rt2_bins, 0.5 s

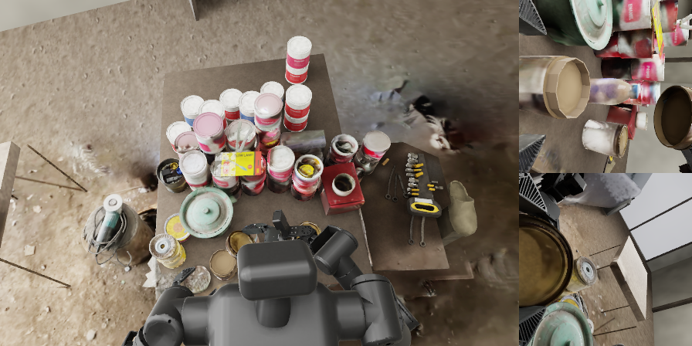R 248 107 283, 3 94 -33, 91 -17 -39, 101. L 171 219 128, 71 -66 -26, -68 -74 3, 107. Camera -44 13 1443, 43 1 -90, -2 -100 -2

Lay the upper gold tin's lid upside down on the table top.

0 136 110 136 151 146 121 55 133 132 168 118 119 113 0
